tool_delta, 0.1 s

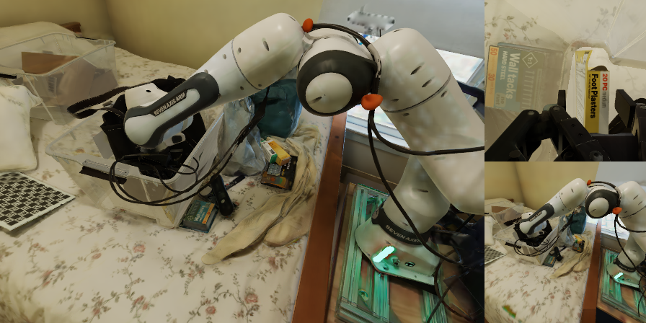R -196 605 522, 16 96 -23, -98 19 12, 54. Camera 689, 5 65 76, 100 -8 0

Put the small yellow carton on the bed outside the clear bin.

R496505513498501497499
